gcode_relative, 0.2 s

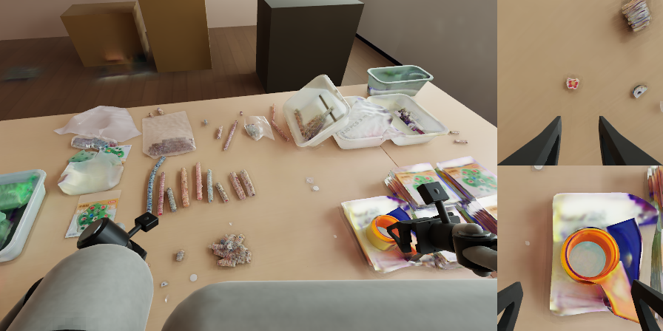R 365 -331 174, 64 10 -76, 18 -98 1, 89. L 328 351 63, 9 -8 -99, -53 -85 2, 32. Base. Camera 61 60 706, 70 -1 -72, -1 -100 0

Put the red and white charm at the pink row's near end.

T2 G91 G1 X14.5 Y3.5 Z3.6 A1.8 B0.1 C-0.4 S32.5
